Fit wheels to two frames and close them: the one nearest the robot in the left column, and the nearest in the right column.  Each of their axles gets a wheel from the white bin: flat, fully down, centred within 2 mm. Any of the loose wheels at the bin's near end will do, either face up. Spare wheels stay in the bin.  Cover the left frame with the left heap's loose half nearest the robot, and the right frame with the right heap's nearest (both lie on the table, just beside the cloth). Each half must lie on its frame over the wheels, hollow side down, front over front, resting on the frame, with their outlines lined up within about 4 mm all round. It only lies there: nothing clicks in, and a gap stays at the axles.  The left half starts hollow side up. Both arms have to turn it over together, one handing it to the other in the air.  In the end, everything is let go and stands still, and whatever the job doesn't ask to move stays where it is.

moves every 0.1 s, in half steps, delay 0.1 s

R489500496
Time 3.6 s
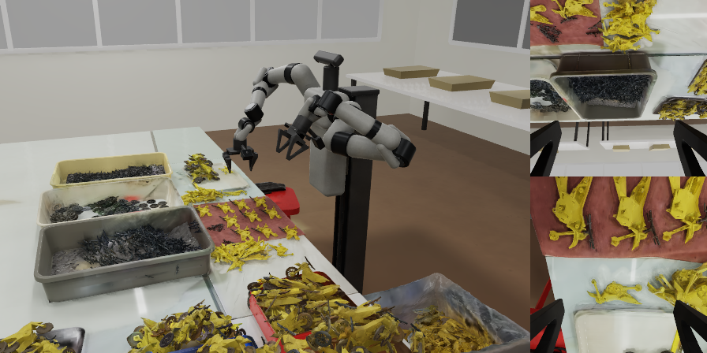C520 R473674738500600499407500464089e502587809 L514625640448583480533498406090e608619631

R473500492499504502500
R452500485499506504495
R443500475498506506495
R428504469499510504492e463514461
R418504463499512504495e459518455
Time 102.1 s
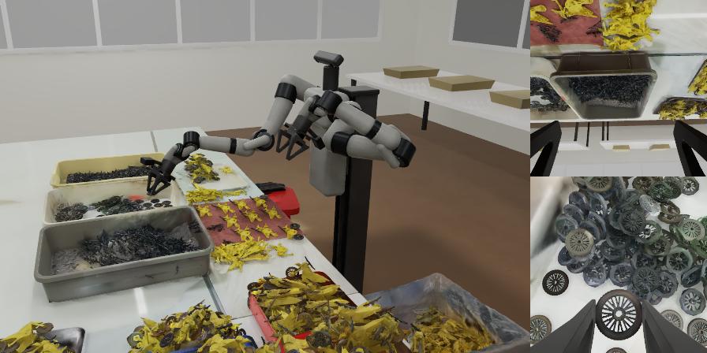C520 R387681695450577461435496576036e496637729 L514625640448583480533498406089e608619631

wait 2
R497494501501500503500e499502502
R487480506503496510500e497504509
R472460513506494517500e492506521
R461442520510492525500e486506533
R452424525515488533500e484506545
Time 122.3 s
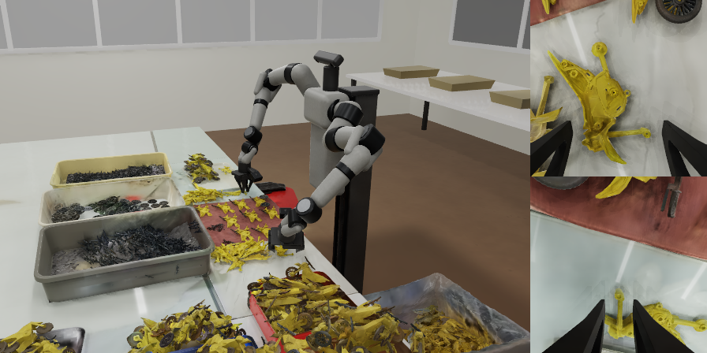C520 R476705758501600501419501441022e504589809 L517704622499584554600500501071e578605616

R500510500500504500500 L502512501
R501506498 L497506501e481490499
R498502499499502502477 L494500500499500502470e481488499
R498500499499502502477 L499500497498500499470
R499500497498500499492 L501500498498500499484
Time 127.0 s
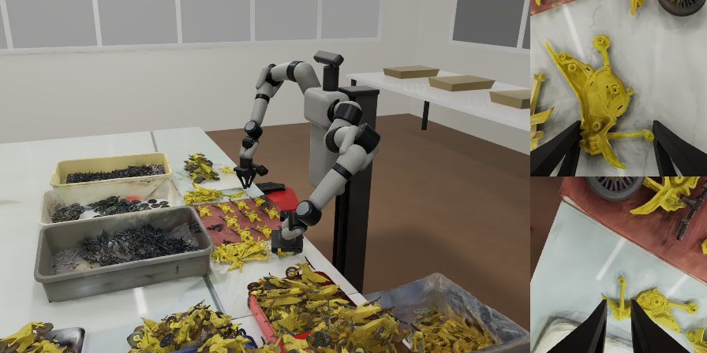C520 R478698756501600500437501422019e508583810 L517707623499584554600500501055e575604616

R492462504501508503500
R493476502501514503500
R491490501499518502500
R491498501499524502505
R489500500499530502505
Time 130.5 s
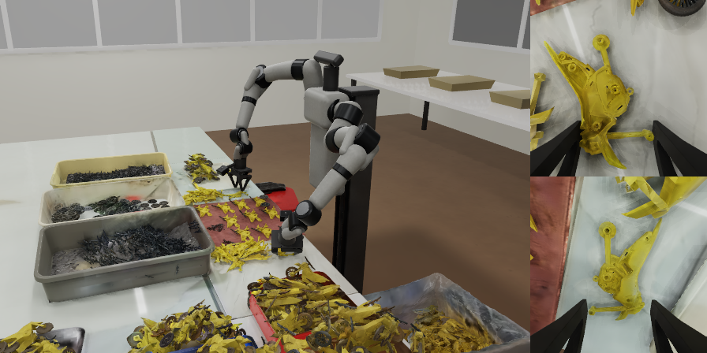C520 R470700757496600496438500579051e495583795 L517707623499584554600500501055e575604616

R492498499
R492498499
R494498500
hold
hold
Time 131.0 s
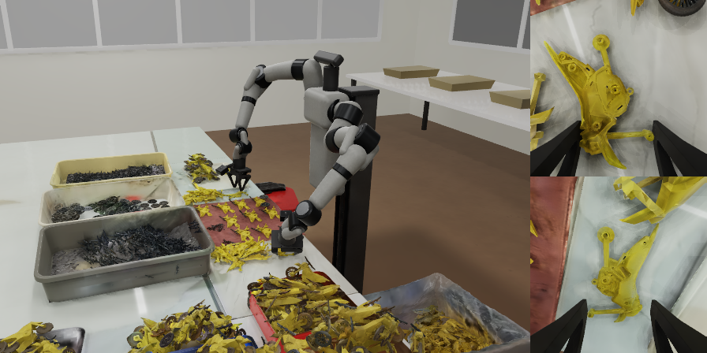C520 R469700756495600496438500578051e495583794 L517707623499584554600500501055e575604616

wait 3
R497510497
R495520496
R498524495498502499500
R503522497e489502477
R503516499e490496475
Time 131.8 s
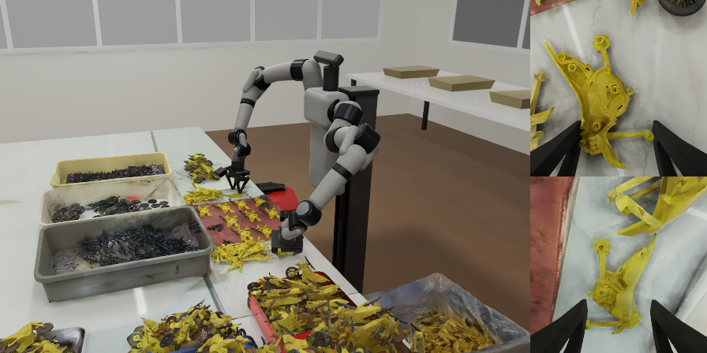C520 R467703756494600496439499579051e494584793 L517707623499584554600500501055e575604616

R501510496
R499510496
R503514499
R506516500
R507512498e495500485
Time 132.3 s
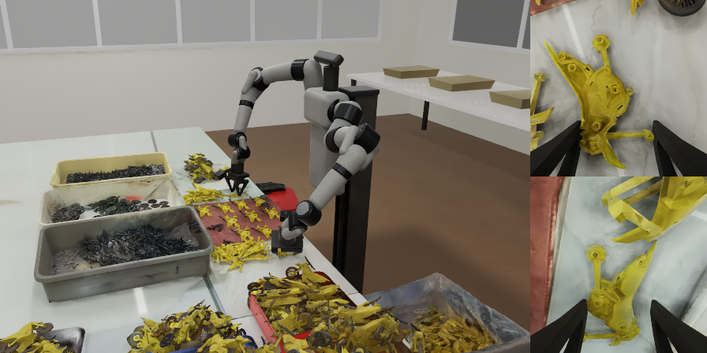C520 R466706756494600497439499579051e492585790 L517707623499584554600500501055e575604616

R504506499501500498476e496496488
R504502499501500498476
R504500501500500500486
R502500501500500500486
R504500501501500498486
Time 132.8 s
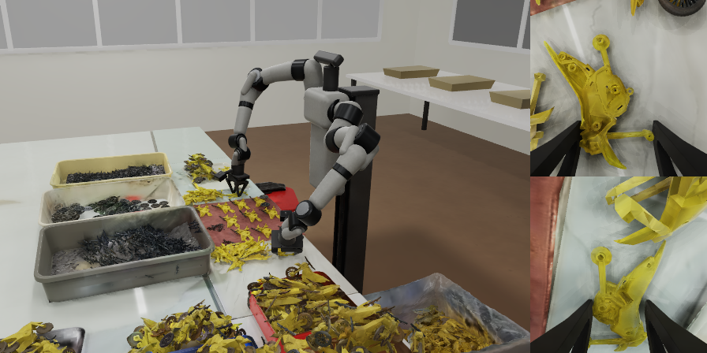C520 R467707755494600496439499579042e492584788 L517707623499584554600500501055e575604616

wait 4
R502486501
R500472500
R501454498499498502490
R502442501
R504450499499492502490
R507466498501484503490
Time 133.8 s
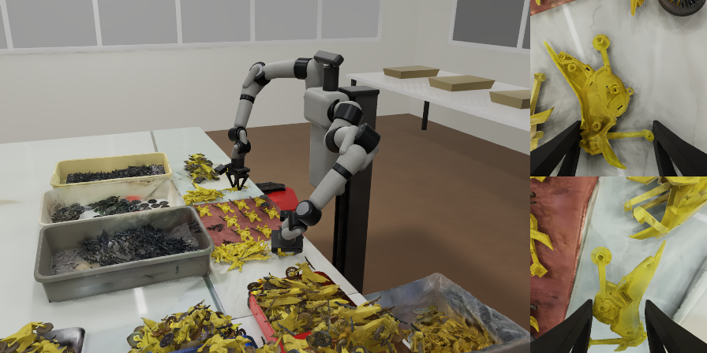C520 R467697753494600495437500577042e494579789 L517707623499584554600500501055e575604616

R517484494501476503490
R524492486500470500490
R527492480499464502490
R527492478499460502490
R532492471499458502490
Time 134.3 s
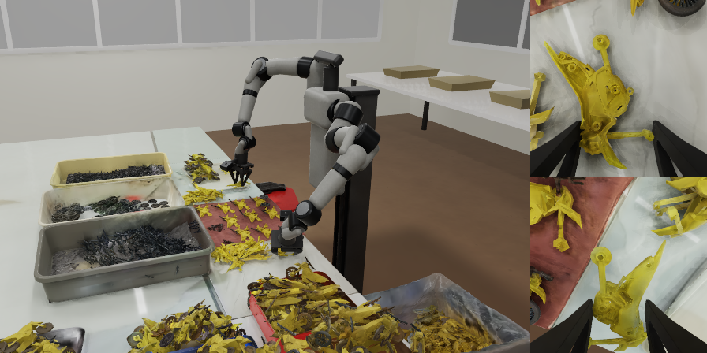C520 R471693751492600495420497560042e496574789 L517707623499584554600500501055e575604616

R529492472499458504490
R531492473499458502490e504500508
R530492475499460502490e503506514
R533494474497462501490
R531496484501462503490
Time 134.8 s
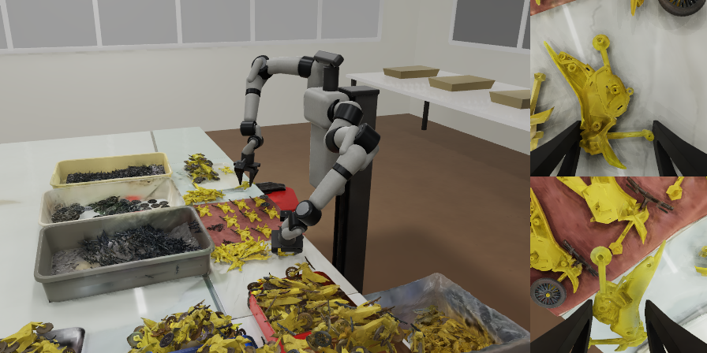C520 R478691743492599491404494526042e496572788 L517707623499584554600500501055e575604616

R531492479501460503490
R530490470499458502490e502502507
R529492472499460502490e502508513
R529494479498466499490
R525496490502472501490
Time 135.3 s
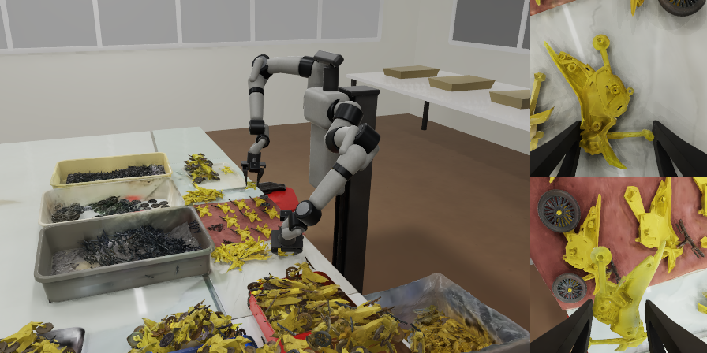C520 R485689737492599488401491491042e497571788 L517707623499584554600500501055e575604616

R519496488501476503490
R516496487500482500490e501512515
R514498492499486497490e503516522
R509502499
R506504507
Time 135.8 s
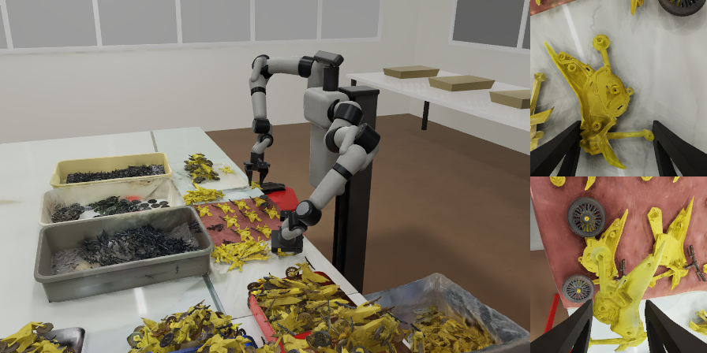C520 R488688735493599488404490474042e497572789 L517707623499584554600500501055e575604616

R508504503
R506502502
R506502502
R506502502
R506502502
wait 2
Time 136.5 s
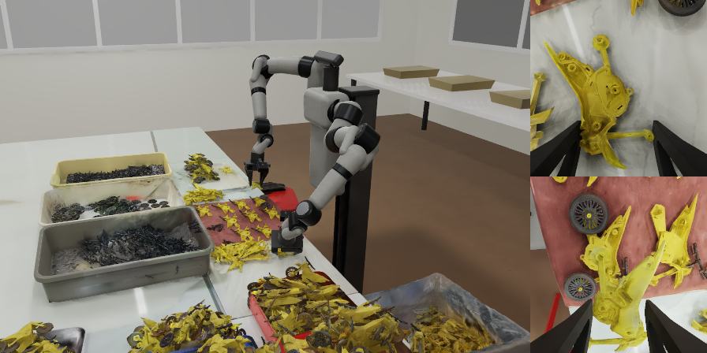C520 R489688735494599488404491474042e497572790 L517707623499584554600500501055e575604616

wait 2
R504504495502502501490
R510508491504506501490
R515516482505510504490
R517520470503508503490e470556489
R518528475e473560492
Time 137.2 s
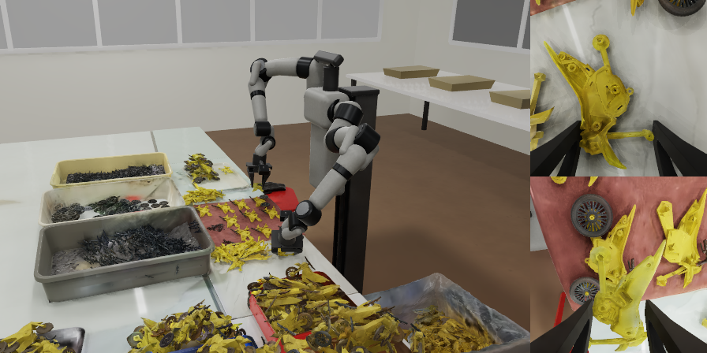C520 R491691734492599491403491480042e495576789 L517707623499584554600500501055e575604616

R516536487
R505530493
R495522496501498503490
R491508497
R491502497
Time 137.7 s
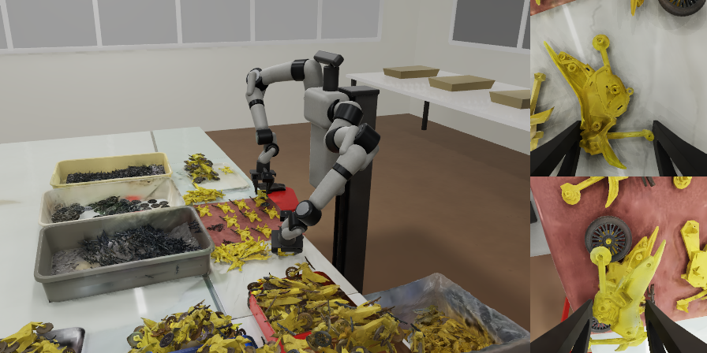C520 R495697732494600492402493480042e491585787 L517707623499584554600500501055e575604616

R493500495
R493500495
R493500495
R491500495
R494500498
R496500499
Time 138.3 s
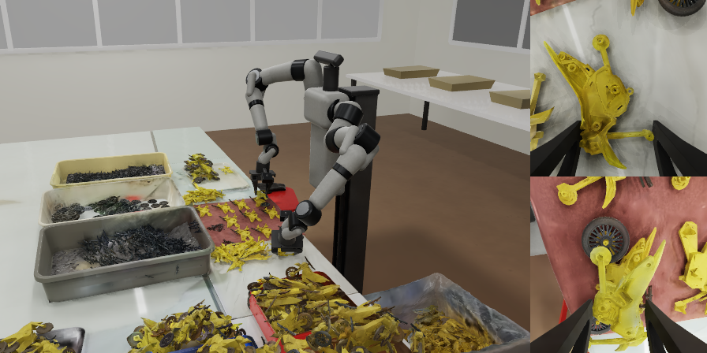C520 R494697732494599492402492480042e490586787 L517707623499584554600500501055e575604616

hold
hold
R497506497499498502490
R497510497
R499512497
R501512498500496500490
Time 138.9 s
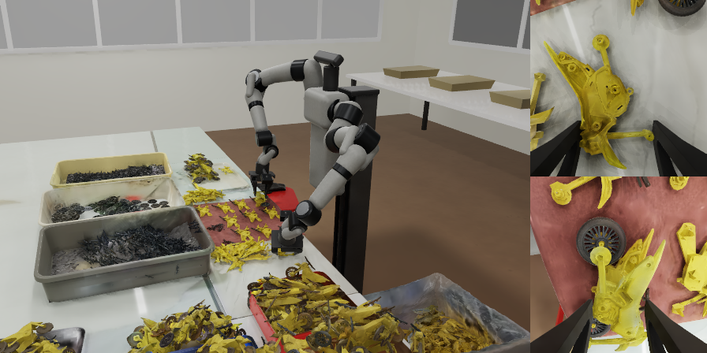C520 R493699732493599492403491479042e490587786 L517707623499584554600500501055e575604616

R499508497
R501508498e502518511
R502512501498496499490e503522516
R508510503
R510504508
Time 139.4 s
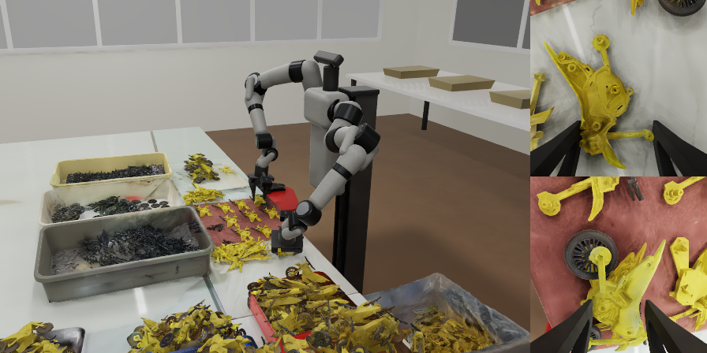C520 R492701729490599490404488475042e489590786 L517707623499584554600500501055e575604616

R509500505
R507500505
R507500505
R507500505
R505500504
R503500503
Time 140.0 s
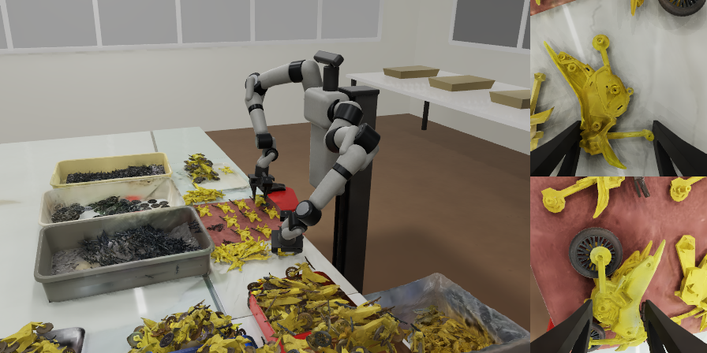C520 R493701730492599490404489475042e489590787 L517707623499584554600500501055e575604616

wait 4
R501502503
R502502505500502500490
R501502504
hold
hold
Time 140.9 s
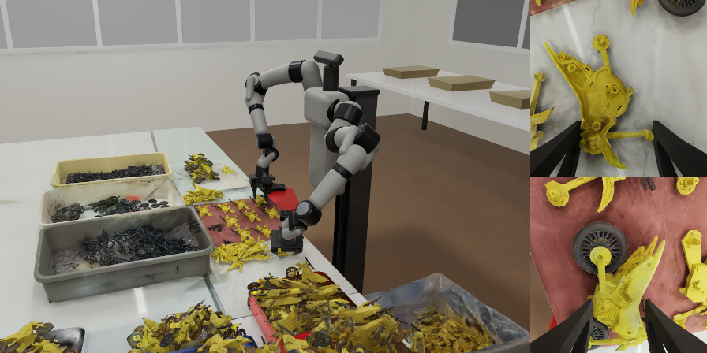C520 R493701731492599491404490476041e490590787 L517707623499584554600500501055e575604616

hold
L500486500
L500472500
R498500499500500500514 L493452502502498501490
R498500499500500500507 L488440504505496504490
R498486499 L480444508510492508490
R500472500e510490519 L476454513513488511490
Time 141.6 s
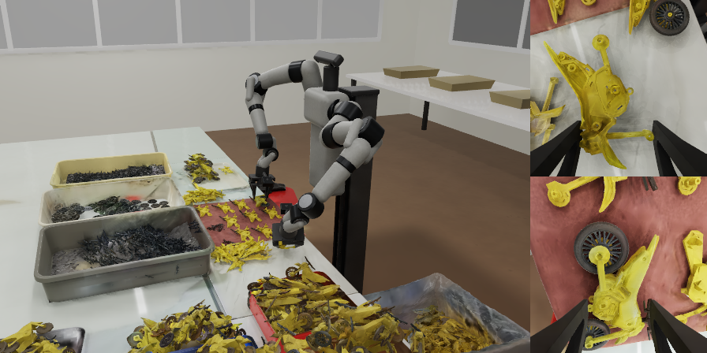C520 R493701731492599491404490476049e490590788 L517698623497583556600500505055e578598616

R496452494497500497500e518472528 L477458523519482511490
R493440491493500495500 L473454526524478515490
R484440479486500491500 L465446526525478518490
R478448466481500489500 L465446526525476518490
R470446459476498485500 L466446528528474517490
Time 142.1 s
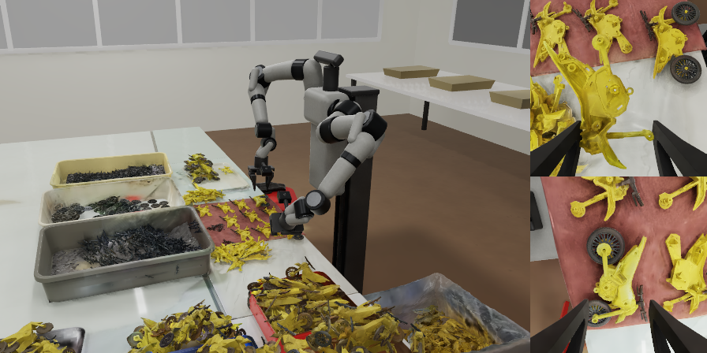C520 R493690728499599484403495476048e495582793 L512688628478570568597507523055e579593616

R474440454472496479500 L469446527528476517490
R466434453470498478500 L467446526527476519490
R463434457470500478500 L467446526526474516490
R466436458470498478504 L469450527529476515490
R470436455470498476500 L469450527530480517490
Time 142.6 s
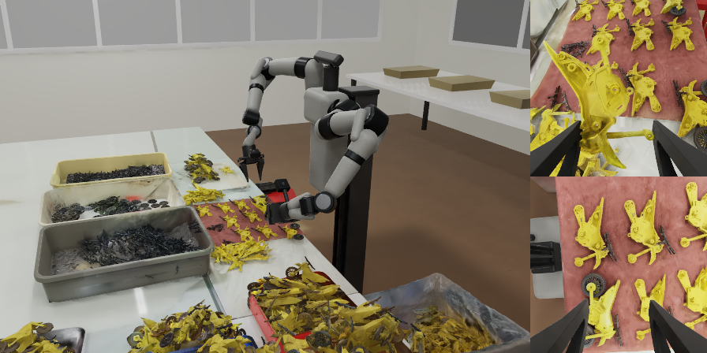C520 R487674715519589459404507473049e500575799 L505675634454548575587511547055e580590617

R470442453470498476500 L467454526530482517490
R474448454469498474500 L467458533534484519490
R478456456470498472500 L466462534536488519490
R475458452469498474500 L468468535538490518490
R475464451469496474500 L469474538537496520490
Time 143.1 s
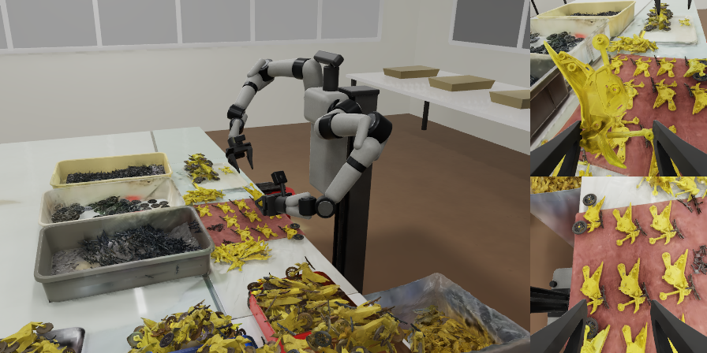C520 R479659703536568436407520468051e499578799 L496665641437518576578508562055e584597617

R481470446470494472500 L469478538537498520490
R481476446470494470500 L470480536538496518490
R481478446470494470500 L471480534538496518490
R481478446470494472500 L467476533537498520490
R482476444470492472500 L465474532537496522490
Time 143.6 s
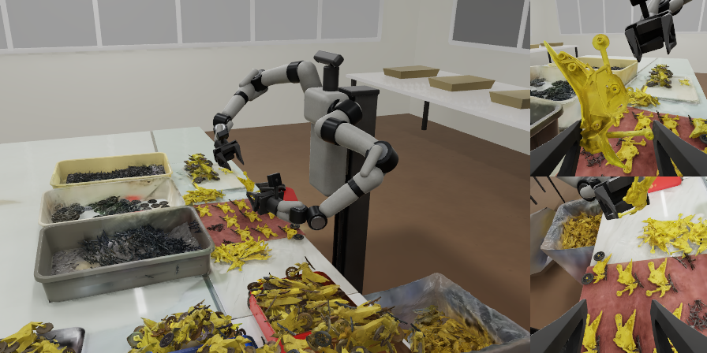C520 R472652691551538423414532459051e491589794 L488659651436483575576499565055e591622622

R482476444470492472500 L464474527537496522490
R482476444470494472500 L466476530537498520490
R484478445470494472500 L466478528536498519490
R483476447470494472500 L469476527532498518490
R487478453475494476500 L475480521526498516490
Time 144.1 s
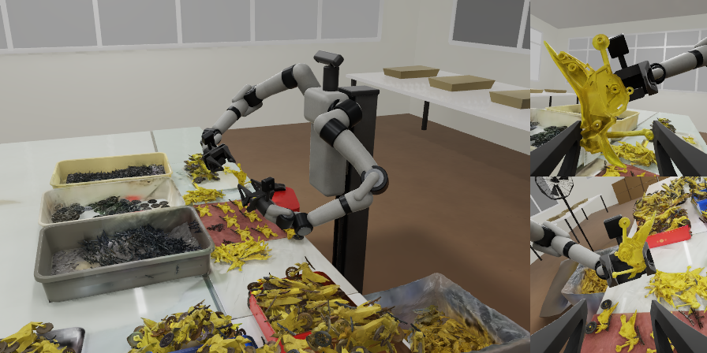C520 R465646679559504420425539447051e485604785 L480654658440451563575491565055e590645634

R492482459477494481500 L479484518523498513490e480546542
R508488456484496486500 L485490512516498508490
R520494452489498490500 L490492509511500506490
R523496460493498495500 L497498503
R520500469
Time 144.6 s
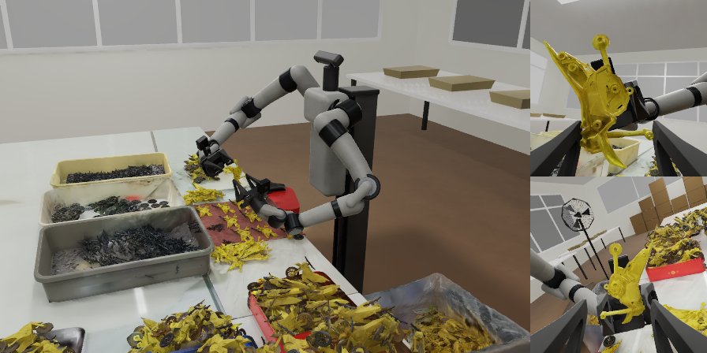C520 R466643668561485422432540439051e483613776 L476651662444437554575488565055e586653642

R510500484e502514494
R505498491e503512499
R502498494
R499498496
R501496496
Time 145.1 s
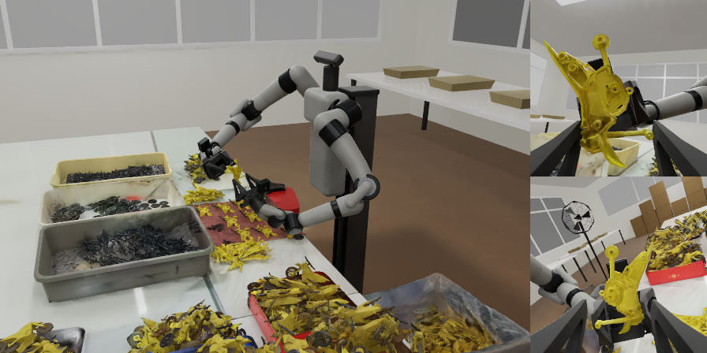C520 R467644666561484422432540439051e484616775 L476651662444437554575488565055e586654642

R501498496
R501498496
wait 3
R511504487498502499500
R520506475496502499500
R527506474496500501500
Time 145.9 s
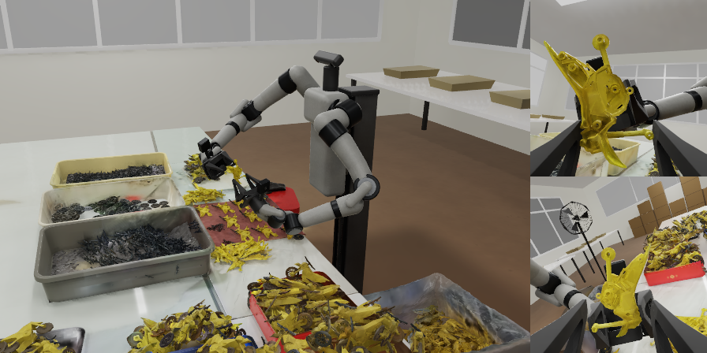C520 R468644664560484421431540439051e484616774 L476651662444437554575488565055e586654642

R521504478496500501500
R516504487
R512504490497502501500
R512504491497504503500
R514502490
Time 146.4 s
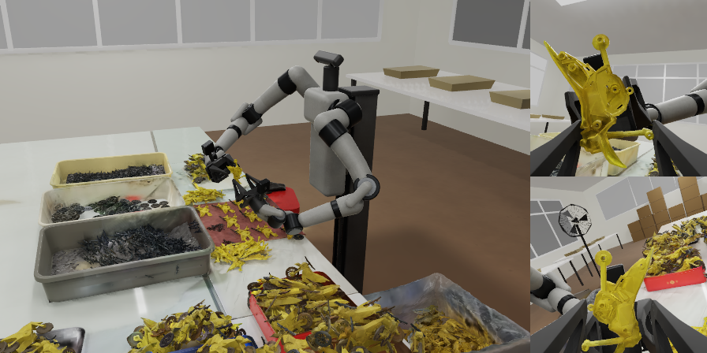C520 R471645660558482421430537440051e484619772 L476651662444437554575488565055e586654642

R512504491497502501500
R512502491495502502500
R514502492495502502500
R511502493
R508500496500500500475
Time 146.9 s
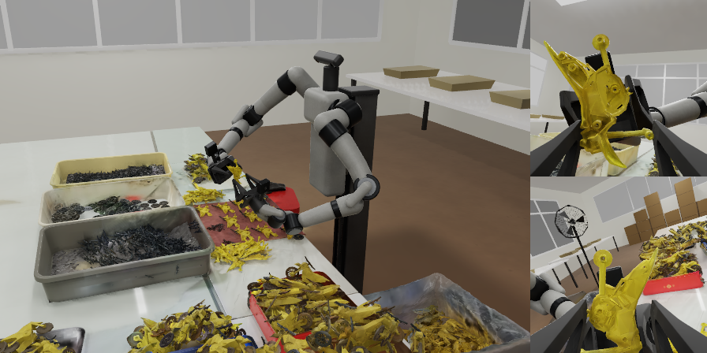C520 R473645658557481420428535440051e485621772 L476651662444437554575488565055e586654642

R504500499500500500475
R502500501500500500485
R502500501500500500485
R502500501500500500485
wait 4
L500502500500500500517
L500500500500500500517
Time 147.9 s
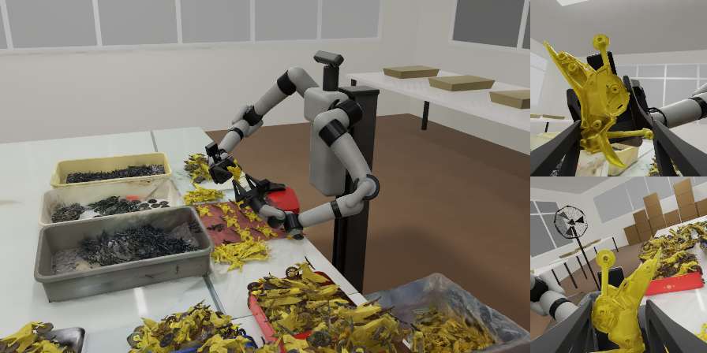C520 R474645657556480420428535441042e485621772 L476651662444437553575488565056e586654642

L499500502500500500513
R496498501
R496500501
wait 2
L510510489
L521522478
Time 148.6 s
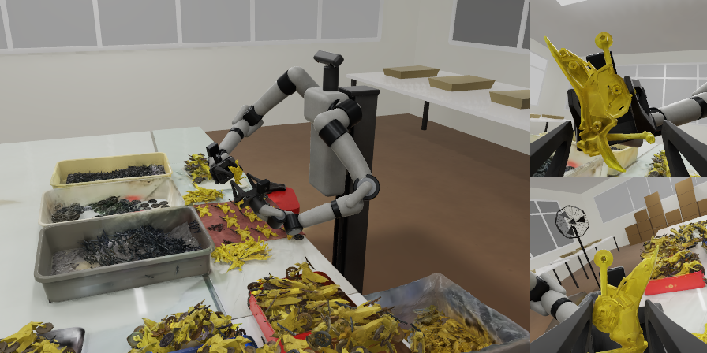C520 R474646657557480420428535440041e485621772 L476651662444437554576488564071e586654642

R492502510 L530522453
R486504520 L534516436
R476506530 L537498416
R469510538 L539486406
R477510528 L537484411
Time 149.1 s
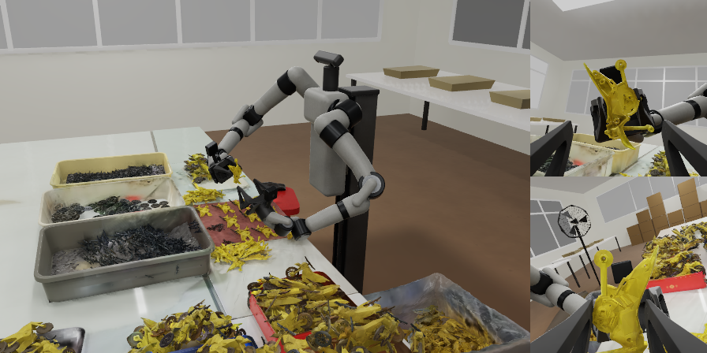C520 R473645660558480421428534439041e485621772 L483652647445435553575489565071e590651639

R491506512 L533486422e521478484
L525494443e515490493
L520498456
L511502481
L506504489
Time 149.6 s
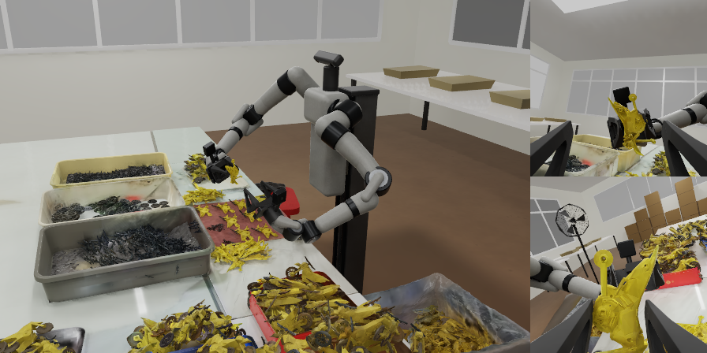C520 R471647662557481420428535440041e485620774 L489648632445436553575489565071e593646636

L503502497
L503502497
L503502497
L503502497
hold
hold
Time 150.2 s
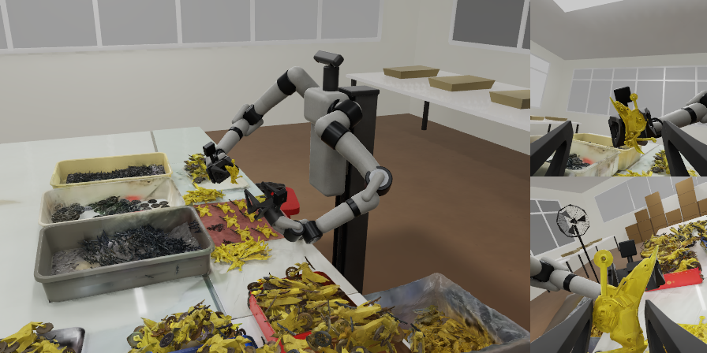C520 R471647662557480420428535440041e485621774 L490648631444436553575488565071e594645635

hold
R505502498e500500500
R519512488507498498490e499502496
R543528475518494498490e501504492
R569546462529490498490e501506485
R593554455532486499490e501510479
R610560455537484503490e501512475
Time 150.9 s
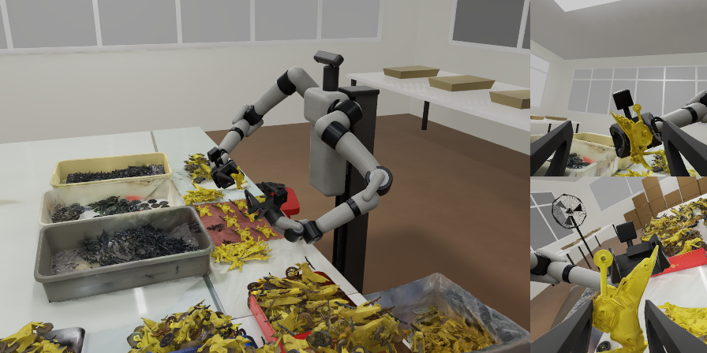C520 R478654658560491420430544443041e485621773 L490648631444437553575488565071e594645635

R623572462543484509490e501512473
R627578472547482517490e502512471
R624582486546482525490e503512469
R617580500545482535490e503512467
R603578514542482543490e505512468
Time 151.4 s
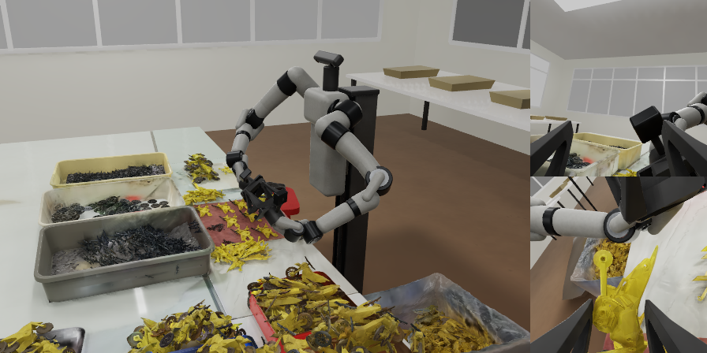C520 R507674652568531434430556455041e486624766 L490648631444437554575488565071e594645635

R584568522537484550490e506512466
R561558526531484556490e506510466
R541542528525484560490e506508466
R521526525518488562490e505508468
R506508519510488561490e507508470
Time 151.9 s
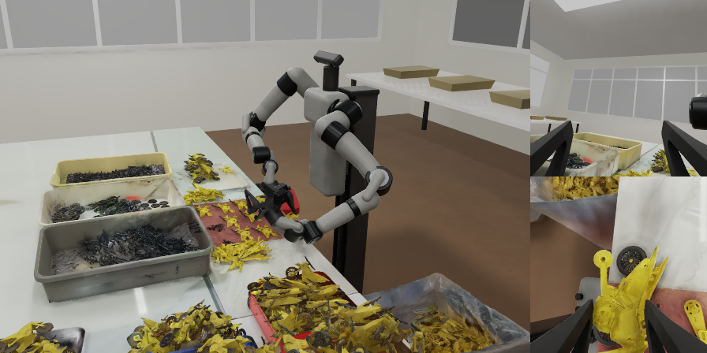C520 R523691660548577459414532459041e487627758 L490648631444437554575488565071e594645635

R493496514506490560490e508506473
R486484510502492554490e507504475
R486476503498492546490e506504479
R487474502496494539490e504504482
R490478498495494530490e505502487
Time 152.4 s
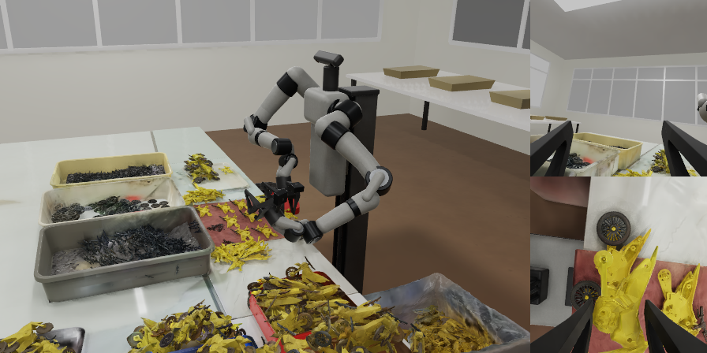C520 R520689664510593466411493454041e488628753 L490648631444437554575488565071e594645635

R497484497496496518490e503502492
R499490497497498508490e501500496
R503494499
R503496499
R502496501
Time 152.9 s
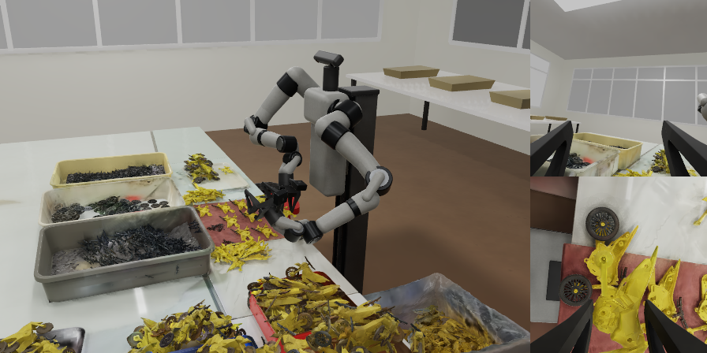C520 R518687664502593464413483453041e489628751 L490648631444437554575488565071e594645635

R503496499
R502496501
hold
hold
hold
hold
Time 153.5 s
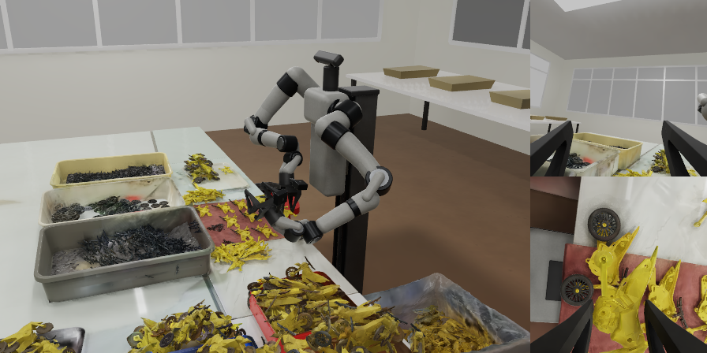C520 R519687664502593464414483452041e489629751 L490648631444437554575488565071e594645635

R503506491502502501490
R508514484502506501490
R519526473503510499490
R522534468505512498490
R519538471503514497490
R513536477501516498490
